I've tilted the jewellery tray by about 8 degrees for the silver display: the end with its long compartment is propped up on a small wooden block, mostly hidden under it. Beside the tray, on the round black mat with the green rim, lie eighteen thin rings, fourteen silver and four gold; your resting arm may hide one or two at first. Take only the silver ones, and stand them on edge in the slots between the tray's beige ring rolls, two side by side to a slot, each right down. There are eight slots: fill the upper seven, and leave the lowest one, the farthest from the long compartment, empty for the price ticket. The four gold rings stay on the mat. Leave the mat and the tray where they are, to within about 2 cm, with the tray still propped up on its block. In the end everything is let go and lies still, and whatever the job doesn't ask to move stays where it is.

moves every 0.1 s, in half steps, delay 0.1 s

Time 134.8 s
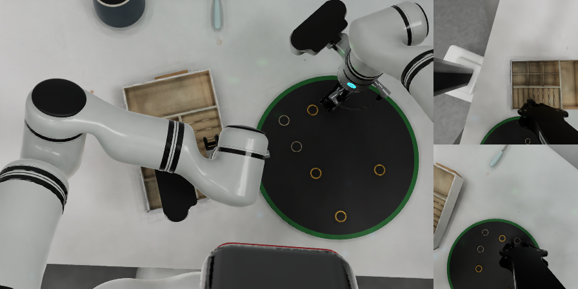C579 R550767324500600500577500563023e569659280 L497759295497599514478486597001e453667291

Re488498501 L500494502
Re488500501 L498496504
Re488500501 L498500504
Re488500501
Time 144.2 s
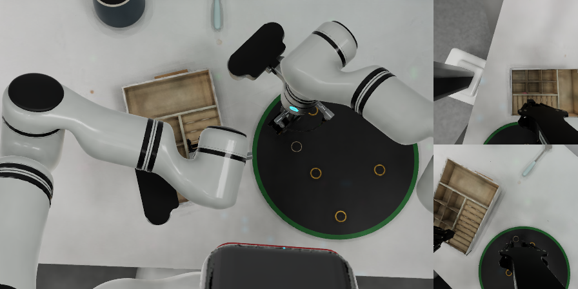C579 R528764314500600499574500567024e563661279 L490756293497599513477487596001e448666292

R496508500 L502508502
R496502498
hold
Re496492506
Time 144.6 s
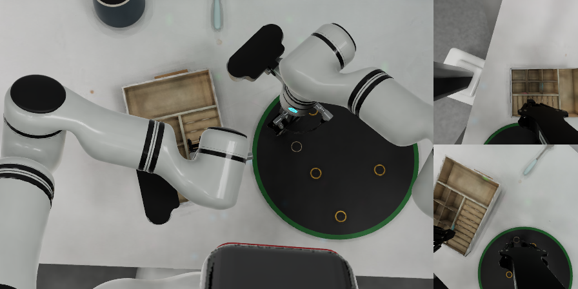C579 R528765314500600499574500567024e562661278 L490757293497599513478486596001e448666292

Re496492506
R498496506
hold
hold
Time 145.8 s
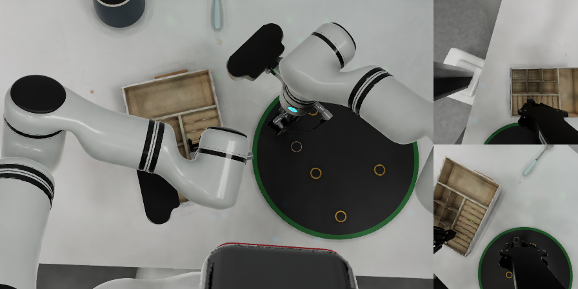C579 R528765315500600499574500567024e562660279 L491758294497599513478486597001e448666292

R498506496 L500504500
R498506496 L500506500
R498508498 L498506500
R498508496 L498506500
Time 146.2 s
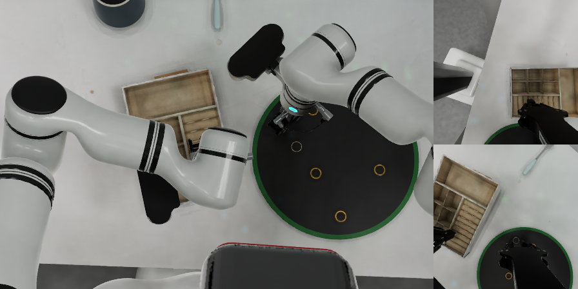C579 R529766315500600499574500567024e561661279 L490759294497599513478486597001e448666291

R496506496 L500504502
R496504496
R498502496
R498502496
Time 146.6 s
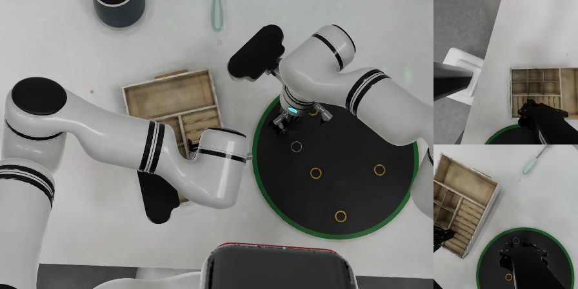C579 R528766315500600499574500567024e561661278 L490759294497599513478486597001e448667291

R498502496
R498502496
R498502498
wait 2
R498502496
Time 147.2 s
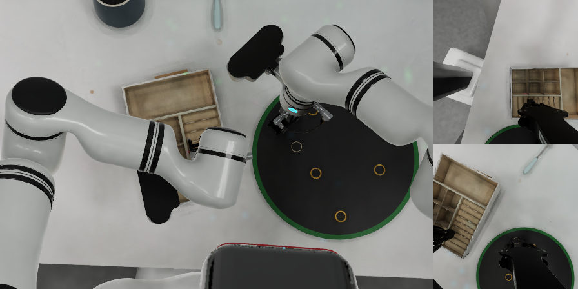C579 R528766315500600499574500567023e560661278 L490759294497599513478486597001e448667291

R498502496
hold
hold
hold
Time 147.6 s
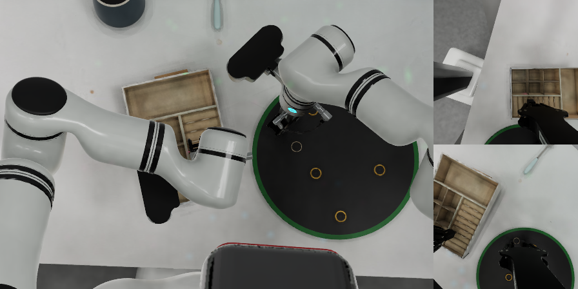C579 R528767315500600500574500567023e561661278 L490759294497599513478486597001e448667291

R500502498500502500495 L500506500502500500506
R500502498500502500495 L500512500
R498504498500500500492 L498514500
R500504498500500500493 L498514500
R500502498500500500494 L498508500
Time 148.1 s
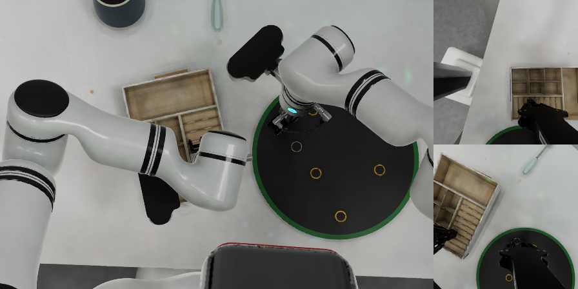C579 R528767315500600500575500567018e560661278 L490761294497599514478485596001e448667291

R500502498500500500495
R500502498498500500495
R500502498498500500506
hold
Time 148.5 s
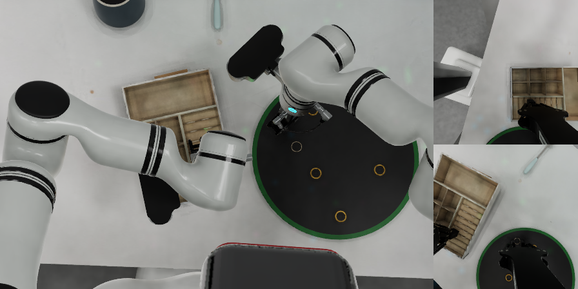C579 R528767315500600499574500567018e560661278 L490762294497599514478485596001e448668291

hold
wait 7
R498490498502496506500 L500496500498500500514
R498478498503492512500 L500492498498500500509
R499472488505488518500 L502474496495494492505
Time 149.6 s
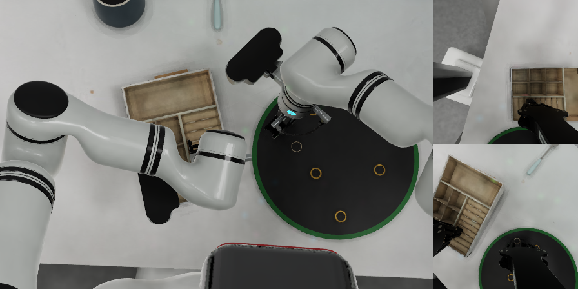C579 R526766313497600499572503569018e564662278 L490762294497599513478486597008e447667291

R496472472507488520500 L504456496491490485500
R491480458507486522500 L498462498489486481500
R489486459509486521500 L498474498487484479500
R489490457509490521500 L499480490485482479500
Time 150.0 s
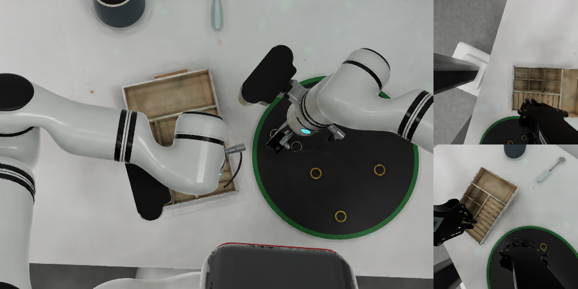C579 R523761306481598502564511576018e581664275 L492754292508599507471496595011e439665291

R487492455509490521500 L501482486485482479500
R487494457511492519500 L505486480485484479500
R487494455513492519500 L507490480483484481500
R485494455513494519500 L509492477481484481500
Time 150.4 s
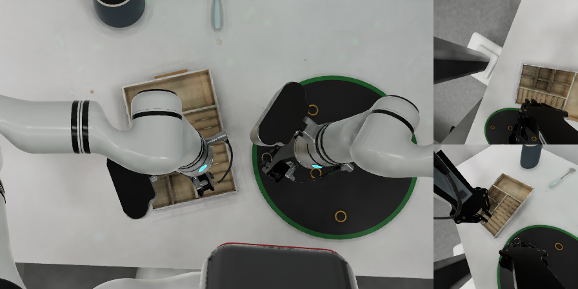C579 R519760295466594507556515582018e594669265 L493751289523597497461512591011e427665288

R487494455513494517500 L509494479481484483500
R483494453515494517500 L509496477481484485500
R483496453515496515500 L511496477481482485500e472518470
R485496459515496515500 L511498477479482485500e478520469
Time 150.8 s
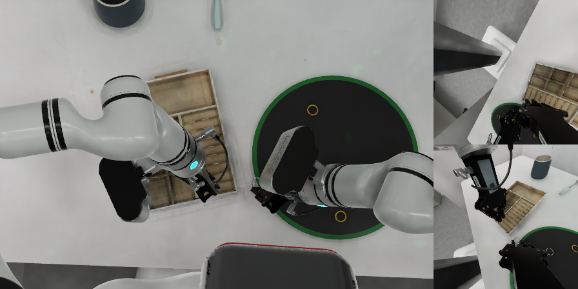C579 R514759285453587513550514586018e602673252 L496749284536593488454529584011e421666284

R486494465517496515500 L510502475477482487500
R492496470517498513500 L515502477477480489500
R492498474517498513500 L516502477479480489500
R495498482517498511500 L516502477479482489500
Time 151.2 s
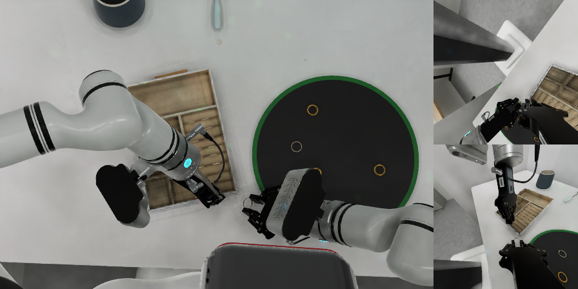C579 R511758277443579521546509588018e605676238 L498749280546587479447545572011e417670279

R497498484517498511500 L516504477477480491500
R499500488515498509500 L517504479478480493500
R501502490513498507500 L519506479476480494500
R499500492510498503500 L517508483478478493500
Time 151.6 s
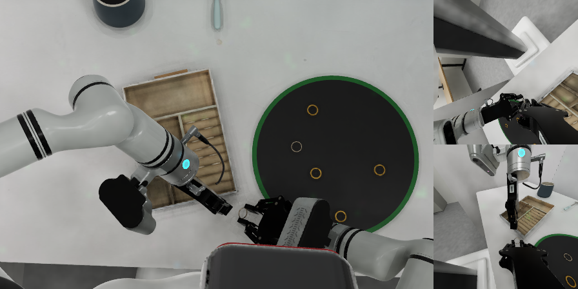C579 R509757273436572529544503590018e607677228 L501750275554580473441558556011e416673274

R499500490506500502500 L517508485478476495500
R495496490 L513508489480480497500
R493494492 L514508493484482497500
R496496496 L514508493488488497500
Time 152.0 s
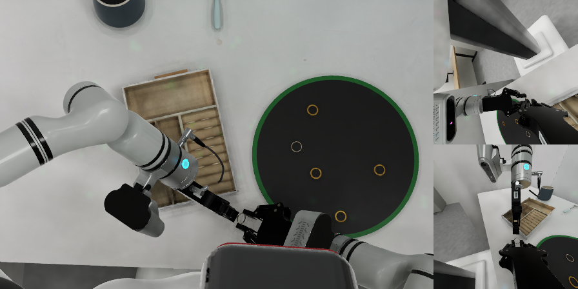C579 R508757271435570531544501590018e606678224 L504752273560574470436567538011e417677271

L512508493492492497500
L510504497
L508504497
L510506497
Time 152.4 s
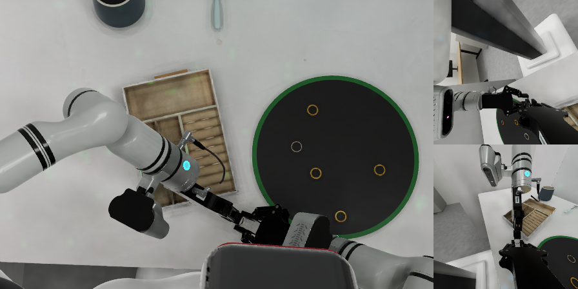C579 R507756271435570531544501590018e606678223 L505754272562572470435569532011e418678269

L506506498
L504504500
hold
hold
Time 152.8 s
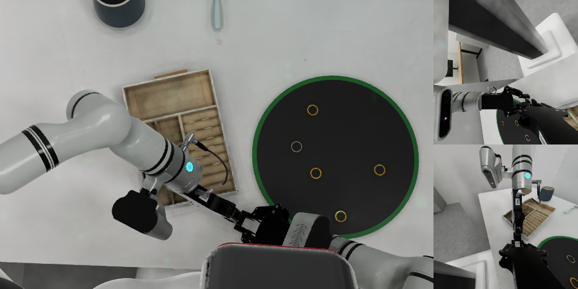C579 R507756271435570531544500590018e606678223 L506754271563572470435569532011e418679269

hold
hold
L500502500500500500489
L500502500500500500489
hold
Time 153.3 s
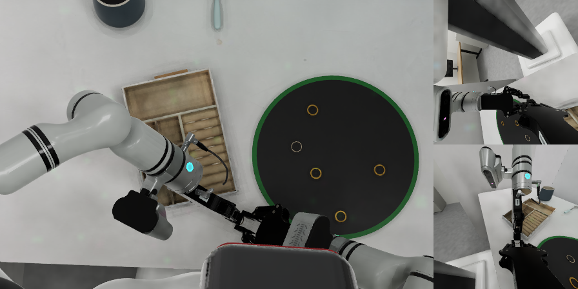C579 R507756271435570531544500590018e606678223 L506755271563572470435569532002e419679269

hold
hold
hold
R500498500500500500514
R500498500500500500506 L498498500
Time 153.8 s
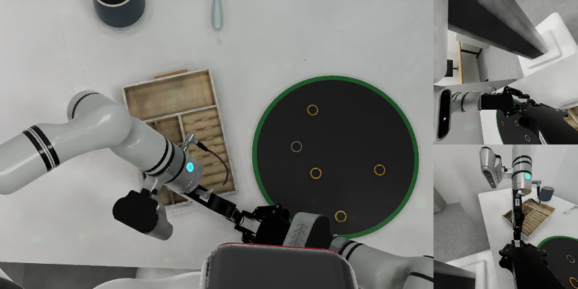C579 R507756271435570531544500590019e606678223 L506755271563572470435569532001e419679269

R521500509493502492500 L488494507509510507499
R543504517485504483500 L479492511519520515499
R546504531485504479500 L477490520523526518499
R541504539485504479500 L475490522523528518499
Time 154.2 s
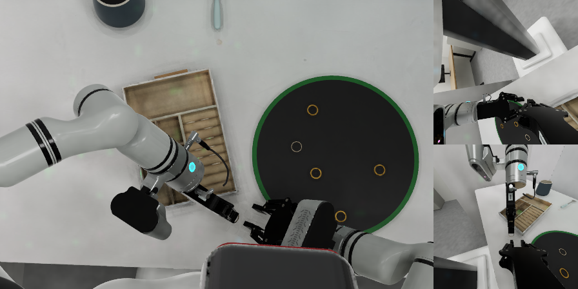C579 R513757274442576528546503589024e607676228 L504754272555578471434562542001e419676273

R535504544485504481500e500482586 L478490526525528518499
R533504546485504481500e494478593 L480490523523526518499
R535506548485504479500 L482490525523526516499
R533506548485506479500 L482492527523528516499
